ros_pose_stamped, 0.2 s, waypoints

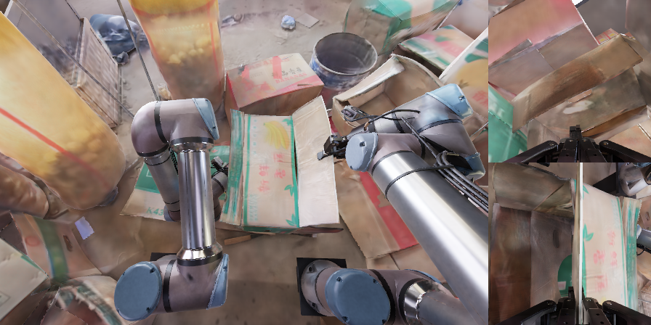R 374 -229 380, 1 58 -82, 3 82 58, 5. L 480 -11 174, 75 -61 -23, -11 -47 88, 0. Camera 82 0 945, 42 3 -91, 3 -100 -1
right_pose: {position: {x: 0.3741, y: -0.2290, z: 0.3803}, orientation: {x: 0.016, y: 0.953, z: 0.302, w: 0.001}}
right_gripper: {position: 0.0053}
left_pose: {position: {x: 0.4802, y: -0.0108, z: 0.1739}, orientation: {x: 0.766, y: 0.173, z: 0.383, w: 0.486}}
left_gripper: {position: 0.0003}

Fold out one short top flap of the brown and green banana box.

right_pose: {position: {x: 0.3743, y: -0.2292, z: 0.3806}, orientation: {x: 0.016, y: 0.953, z: 0.302, w: 0.001}}
right_gripper: {position: 0.0000}
left_pose: {position: {x: 0.4909, y: -0.0168, z: 0.1666}, orientation: {x: 0.768, y: 0.172, z: 0.381, w: 0.486}}
left_gripper: {position: 0.0000}
